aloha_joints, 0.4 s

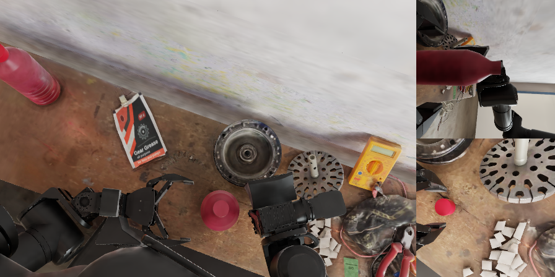R joints -2 -31 58 -109 -111 -18 -83, 242 -87 34, -1 1 -100, -74 -67 0, 51. L joints 40 21 -14 -92 8 -41 -46, 180 50 145, 42 -91 -1, -91 -42 0, 105. Camera 166 21 982, 18 10 -98, 48 -88 0
[0.705, 0.373, -0.247, -1.599, 0.135, -0.710, -0.807, 1.00, -0.037, -0.538, 1.021, -1.911, -1.937, -0.316, -1.451, 0.49]

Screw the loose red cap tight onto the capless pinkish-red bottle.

[0.626, 0.318, -0.327, -1.600, 0.062, -0.629, -0.729, 1.00, -0.060, -0.525, 1.056, -1.832, -1.954, -0.315, -1.390, 0.48]
